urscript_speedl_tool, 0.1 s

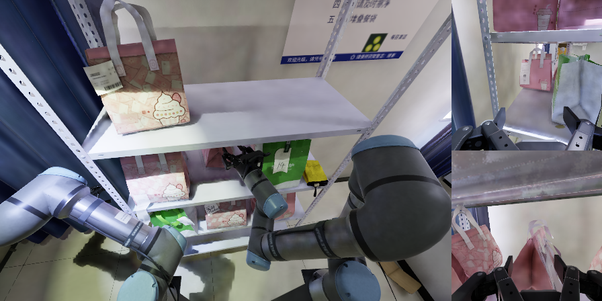R 25 534 537, -45 0 89, 89 6 45, 66. L -631 891 520, 90 17 39, 40 -1 -92, 88. Camera 1140, 0 72 69, 100 -1 0

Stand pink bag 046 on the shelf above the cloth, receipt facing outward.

speedl(in_tool([-0.035, -0.030, 0.137, -0.53, 0.06, 0.19]), a=5) # right
rq_move(64) # right
speedl(in_tool([0.000, 0.000, 0.000, 0.00, 0.00, 0.00]), a=5) # left
rq_move(0) # left
